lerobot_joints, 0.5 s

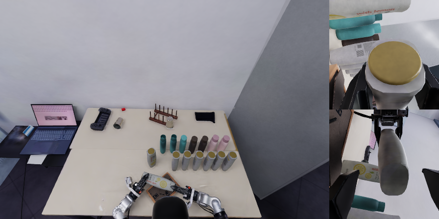R joints -8 -33 5 -15 -75 -54 -12, 228 -29 118, 36 93 -1, -26 12 96, 75. L joints -9 9 32 -2 -93 69 -15, 292 108 121, 73 -63 25, -24 10 96, 36. Camera -43 44 1009, 69 -4 -72, -4 -100 2
{"right_j1.pos": -8.4, "right_j2.pos": -33.3, "right_j3.pos": 5.4, "right_j4.pos": -15.1, "right_j5.pos": -75.0, "right_j6.pos": -54.5, "right_j7.pos": -12.0, "right_grip.pos": 90, "left_j1.pos": -8.7, "left_j2.pos": 8.9, "left_j3.pos": 32.0, "left_j4.pos": -2.2, "left_j5.pos": -93.3, "left_j6.pos": 68.8, "left_j7.pos": -15.0, "left_grip.pos": 44}

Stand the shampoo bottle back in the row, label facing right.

{"right_j1.pos": -0.3, "right_j2.pos": -44.3, "right_j3.pos": -3.4, "right_j4.pos": -11.4, "right_j5.pos": -79.4, "right_j6.pos": -59.8, "right_j7.pos": -32.2, "right_grip.pos": 92, "left_j1.pos": -15.4, "left_j2.pos": 11.0, "left_j3.pos": 33.0, "left_j4.pos": -14.1, "left_j5.pos": -99.3, "left_j6.pos": 67.7, "left_j7.pos": 6.6, "left_grip.pos": 18}
